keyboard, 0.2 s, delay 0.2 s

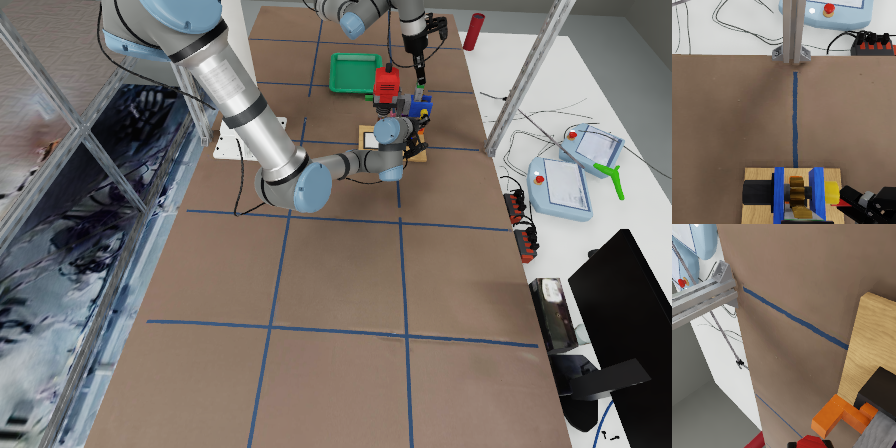R 324 848 1025, 54 50 67, -71 71 4, 19. L 306 695 1095, 34 94 -2, -6 0 -100, 35. Camera 1005, 1 82 57, 100 -1 0

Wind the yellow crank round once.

R> d7 r5 x19 L> x34
